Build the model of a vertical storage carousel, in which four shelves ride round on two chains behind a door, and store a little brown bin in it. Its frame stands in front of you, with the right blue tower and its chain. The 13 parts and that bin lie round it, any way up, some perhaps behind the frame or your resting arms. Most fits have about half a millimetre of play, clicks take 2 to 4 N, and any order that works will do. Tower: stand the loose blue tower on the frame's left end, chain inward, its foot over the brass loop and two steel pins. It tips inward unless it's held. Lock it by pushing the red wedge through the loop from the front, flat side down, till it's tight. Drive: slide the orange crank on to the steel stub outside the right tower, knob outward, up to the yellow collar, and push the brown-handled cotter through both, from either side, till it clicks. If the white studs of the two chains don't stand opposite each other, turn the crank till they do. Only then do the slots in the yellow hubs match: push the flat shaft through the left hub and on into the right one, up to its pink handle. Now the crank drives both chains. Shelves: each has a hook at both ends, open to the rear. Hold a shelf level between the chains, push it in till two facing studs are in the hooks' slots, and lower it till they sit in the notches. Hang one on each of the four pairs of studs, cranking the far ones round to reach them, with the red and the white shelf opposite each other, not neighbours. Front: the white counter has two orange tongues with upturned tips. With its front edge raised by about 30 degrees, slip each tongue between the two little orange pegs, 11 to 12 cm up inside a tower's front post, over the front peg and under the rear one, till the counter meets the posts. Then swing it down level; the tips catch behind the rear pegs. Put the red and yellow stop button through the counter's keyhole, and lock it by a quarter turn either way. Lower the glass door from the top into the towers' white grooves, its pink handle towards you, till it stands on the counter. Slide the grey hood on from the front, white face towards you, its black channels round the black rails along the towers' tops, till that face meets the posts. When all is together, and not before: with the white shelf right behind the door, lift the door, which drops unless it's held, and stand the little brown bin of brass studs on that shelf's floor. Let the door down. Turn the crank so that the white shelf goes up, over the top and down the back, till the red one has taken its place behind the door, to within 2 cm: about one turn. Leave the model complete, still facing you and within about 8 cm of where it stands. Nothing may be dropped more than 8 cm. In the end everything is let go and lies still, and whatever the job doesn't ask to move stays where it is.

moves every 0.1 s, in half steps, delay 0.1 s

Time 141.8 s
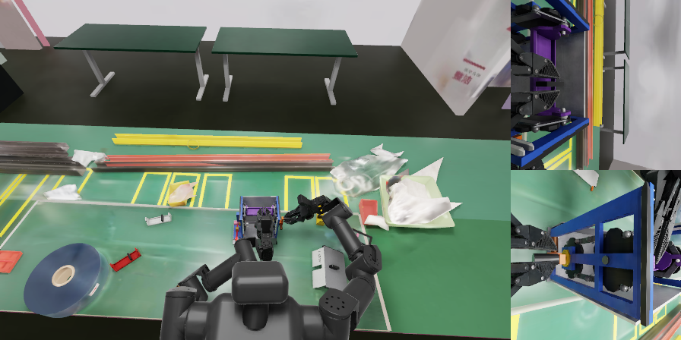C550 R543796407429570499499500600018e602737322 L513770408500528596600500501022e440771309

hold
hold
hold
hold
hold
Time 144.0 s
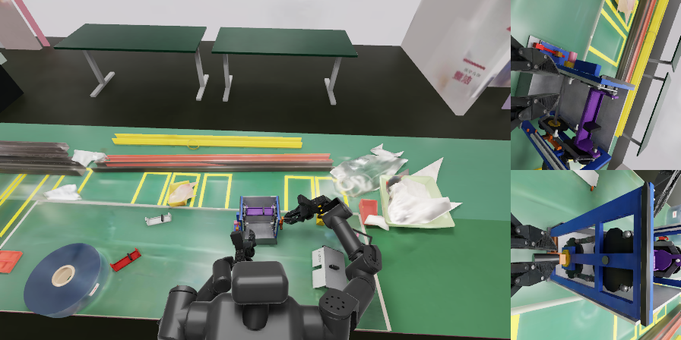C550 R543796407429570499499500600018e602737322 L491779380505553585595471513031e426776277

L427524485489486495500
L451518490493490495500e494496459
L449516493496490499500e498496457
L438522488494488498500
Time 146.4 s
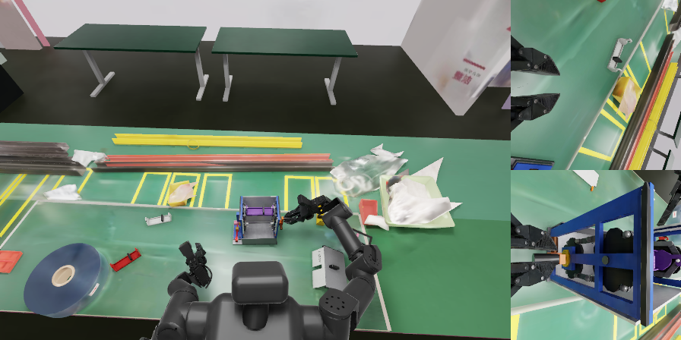C550 R543796407429570499499500600018e602737322 L421799369466562571583484554031e412763245

L424520486499490509500
L446514489498492506500e504494483
L448514488499494504500e506494485
L436514487501492506500
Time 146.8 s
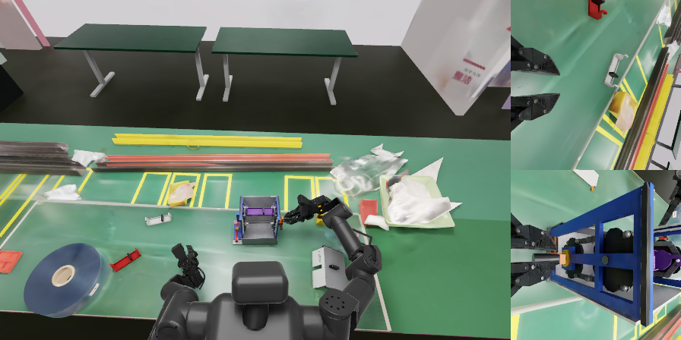C550 R543796407429570499499500600018e602737322 L410802368460561569581488557031e411761243

L422520482497490508500
L448516488498494506500
L446512489499494504500
L437516485499492504500
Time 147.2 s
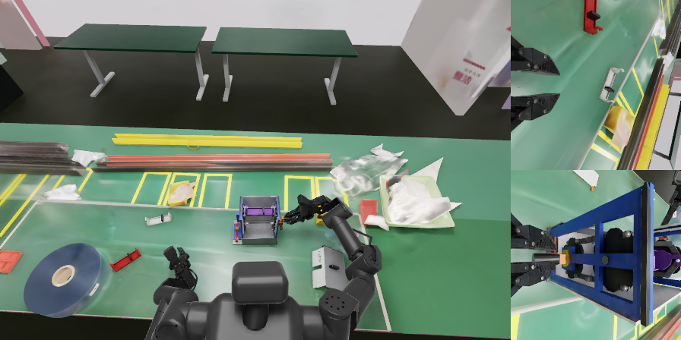C550 R543796407429570499499500600018e602737322 L399804365455559567579491561031e410759240

L424516483500492507500
L448512488500494507500
L446512486500494507500e507498490
L437514485499494504500e507498490
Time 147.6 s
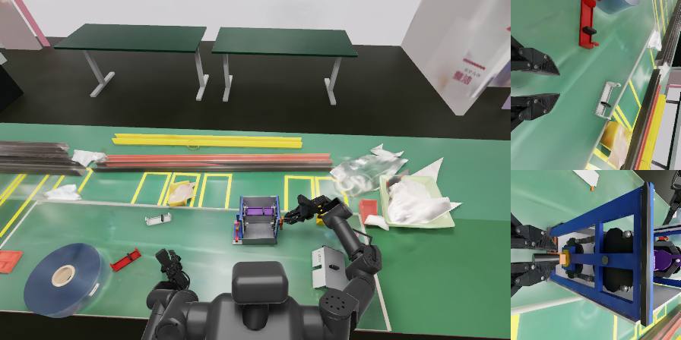C550 R543796407429570499499500600018e602737322 L387807363450557565576494565031e409757238

L422518479498492506500
L446512486499496504500
L447512485499496504500
L435512484501496506500
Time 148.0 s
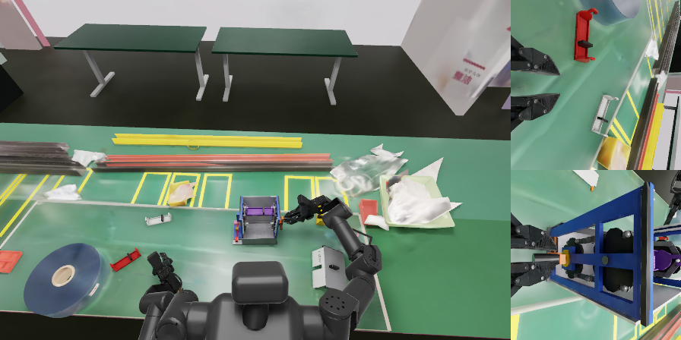C550 R543796407429570499499500600018e602737322 L375810360446556563574496567031e409756237

L423514480500496507500
L446510486
L446510486499498504500e504502498
L436512487502498504500e504502498
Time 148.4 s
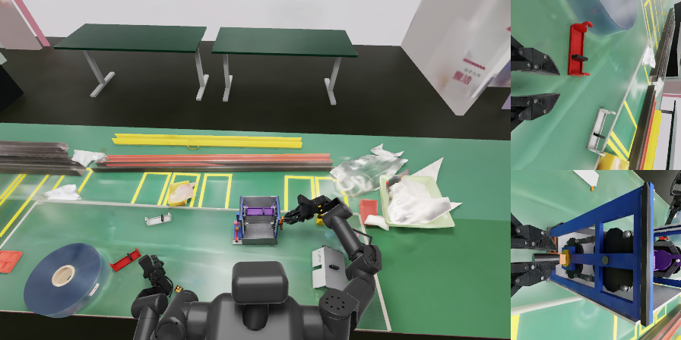C550 R543796407429570499499500600018e602737322 L364812358443554562573499568031e408754236

L425516481
L445510488500498503500
L454508492500502503500
L461510497502506501500
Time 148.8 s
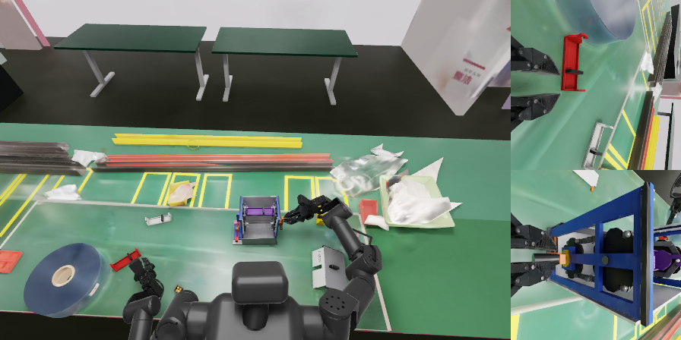C550 R543796407429570499499500600018e602737322 L352814356443552563574499568031e407754236

L459508493
L465508495500502503500
L472506498502504501500
L478506497
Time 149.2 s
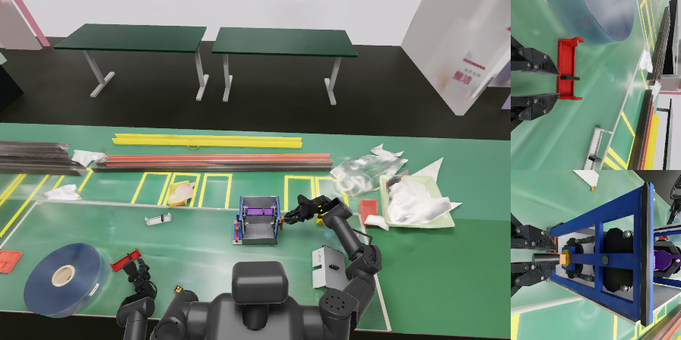C550 R543796407429570499499500600018e602737322 L346816355444551565576499565031e405753237

L482502497
L485502497502502501500
L486502500
L482502497
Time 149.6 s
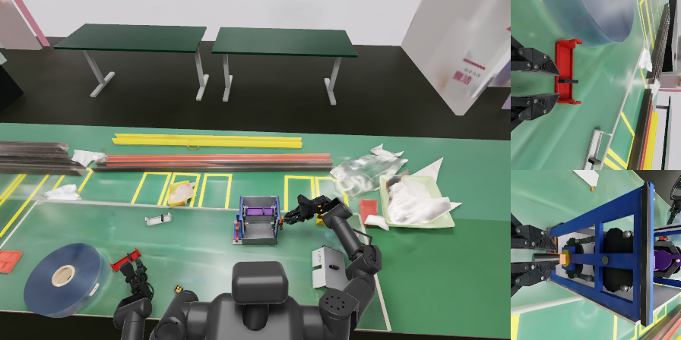C550 R543796407429570499499500600018e602737322 L343817355445551567577499564031e404753237

L484502498
L490498500
L494498501
hold
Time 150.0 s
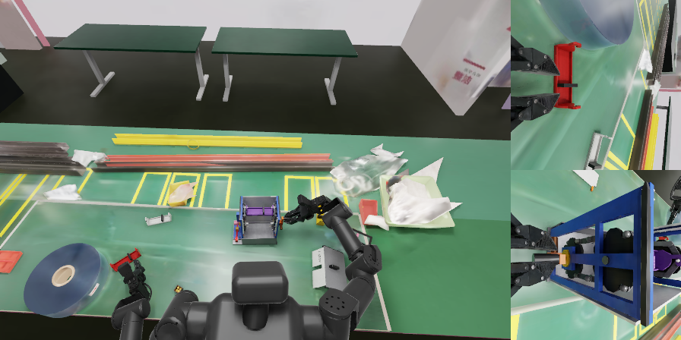C550 R543796407429570499499500600018e602737322 L341817355445551566577499564031e403753239

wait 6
L488514516500502500500
L478526531
L484520526
L487516522
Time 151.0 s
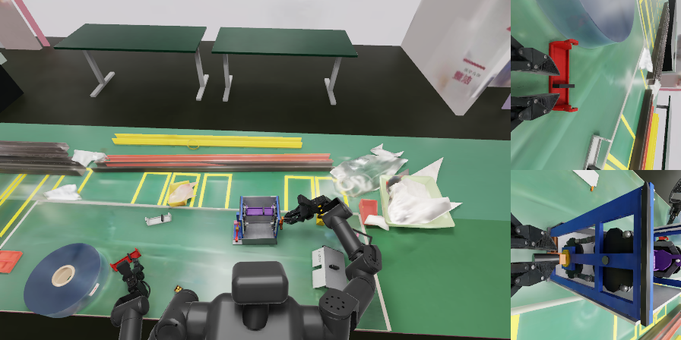C550 R543796407429570499499500600018e602737322 L337820359445550567577499564031e402754243

L484518523
L484518523
L489514519
L492512514
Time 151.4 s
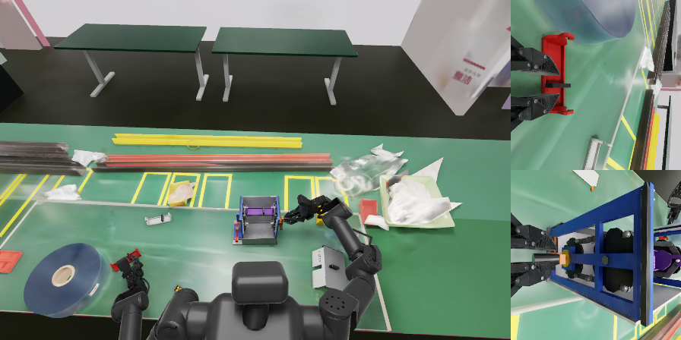C550 R543796407429570499499500600018e602737322 L334823363445550567577499564031e401757248

L494510513
L493510510
L494508508
L498506506
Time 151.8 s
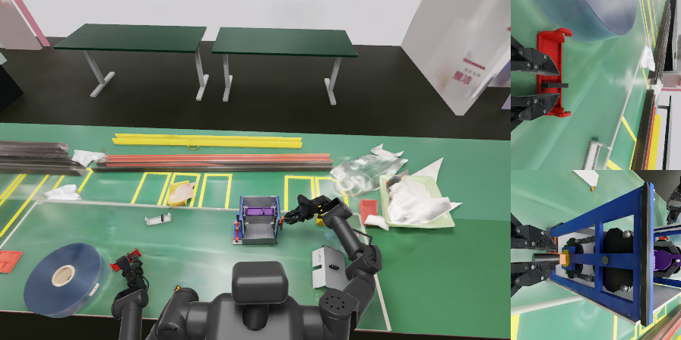C550 R543796407429570499499500600018e602737322 L332825365445550567577499564031e400758251

L498506506
L497508508
L498506506
L500502503
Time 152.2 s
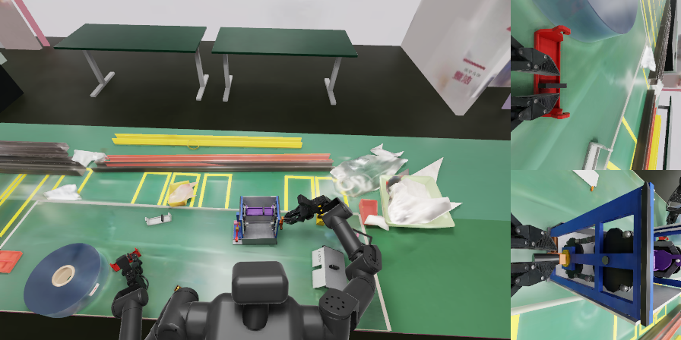C550 R543796407429570499499500600018e602737322 L332826366445550567577499564031e400758252

hold
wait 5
L504504501
L506506499
L503504500
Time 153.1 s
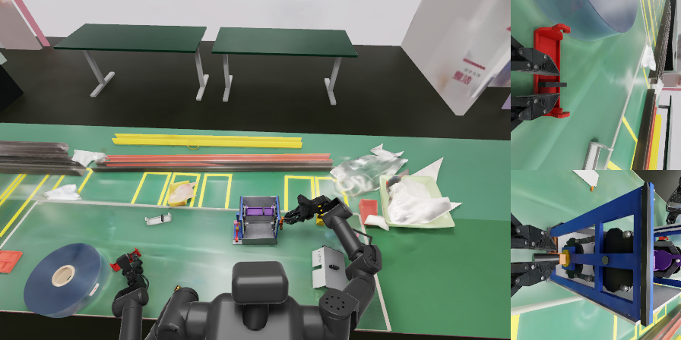C550 R543796407429570499499500600018e602737322 L332826366445550567577499563031e400758252

hold
L501502498500500500468
L501502498500500500468
L501502498500500500478
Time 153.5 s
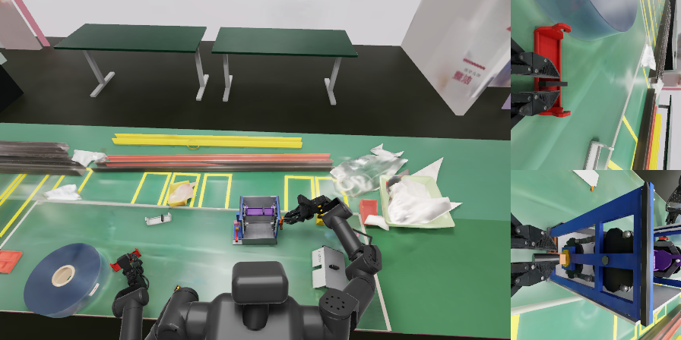C550 R543796407429570499499500600018e602737322 L332826366445550567577499563008e400758252

L501502498500500500493
L501502498500500500493
L500502500500500500492
L500472500
L501442498
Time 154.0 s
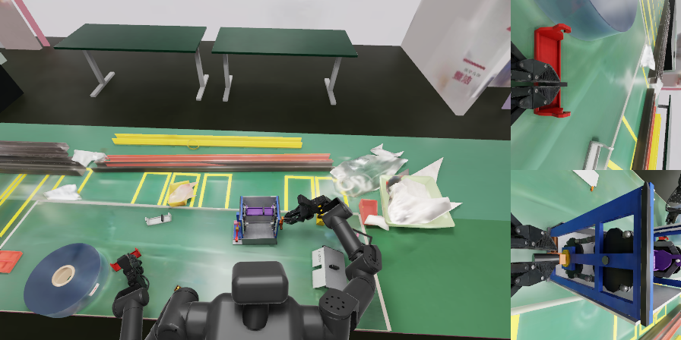C550 R543796407429570499499500600018e602737322 L333826366446550567577499563008e400758252

L496418502
L495414504
L496416502
L496416502
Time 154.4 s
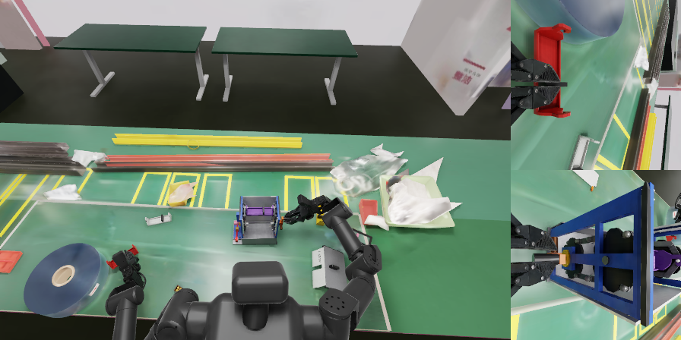C550 R543796407429570499499500600018e602737322 L333812366446551567577499563008e397754248

L525446506497498505492e507502490
L556476507491494509492e520520499
L577492512493494507492
L552490512497498505492
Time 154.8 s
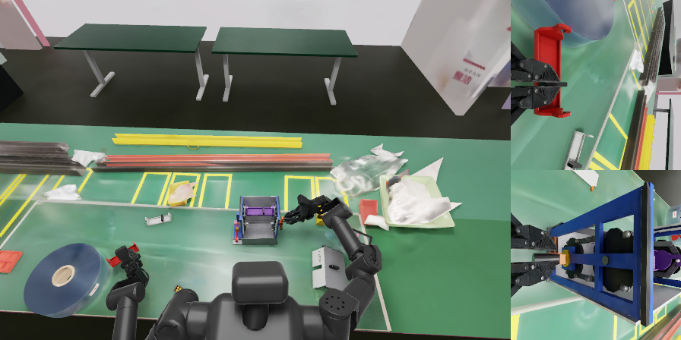C550 R543796407429570499499500600018e602737322 L341804366441552562574506567008e398753246

L552492512498500503492
L560494508496500502492
L578496514496504499492
L552494510
